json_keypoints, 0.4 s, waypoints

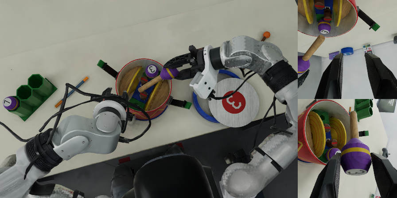R 298 -81 210, 15 82 -55, 49 42 76, 36. L 273 63 225, 65 -22 -73, 43 89 12, 27. Camera 86 30 932, 21 -5 -98, -24 -97 0
{"right": {"points": [279.8, -179.8, 276.6, 284.1, -93.0, 189.3, 311.4, -69.5, 231.6]}, "left": {"points": [195.0, 88.5, 313.0, 282.9, 83.6, 228.2, 262.6, 41.8, 222.5]}}

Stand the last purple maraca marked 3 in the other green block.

{"right": {"points": [273.4, -142.2, 290.5, 295.6, -63.0, 202.6, 301.5, -50.8, 217.3]}, "left": {"points": [207.5, 100.6, 312.0, 286.2, 104.2, 218.4, 276.6, 57.6, 220.7]}}
